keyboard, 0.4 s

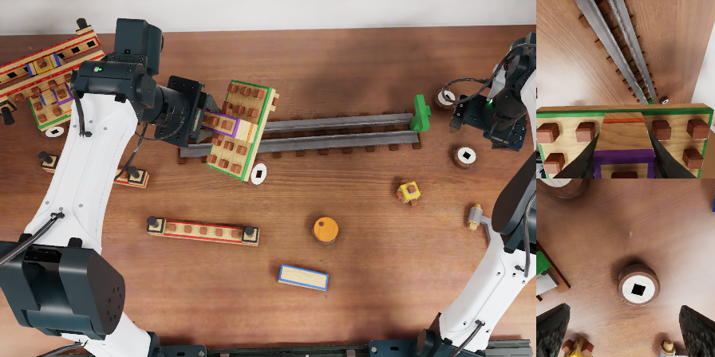R 413 814 400, -1 100 6, 92 4 -39, 87. L -100 671 358, 52 82 23, 29 -43 86, 31. Camera 898, -1 94 35, 100 1 0

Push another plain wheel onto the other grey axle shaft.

R> a1 r1 L> f1 s1 x31
